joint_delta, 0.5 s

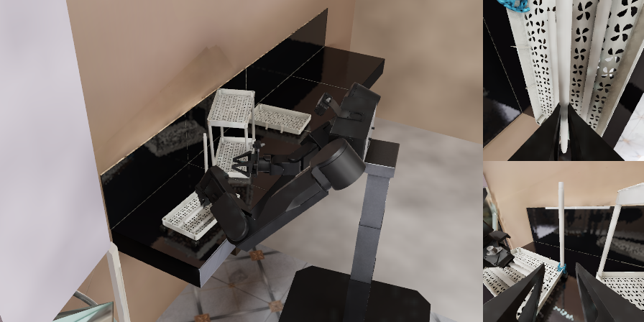R joints -23 34 68 -111 -35 -52 -2, 552 -105 164, 97 25 -1, 25 -97 0, 47. L joints 47 -20 -52 80 17 -59 -69, 610 83 86, 38 -8 -92, -90 22 -39, 10. Torso joints 80. Base. Camera -42 1552 1380, 27 -78 -56, -95 -32 0

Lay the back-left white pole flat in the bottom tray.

R500500500500500500500501 L487500482476433503576490 B500500500
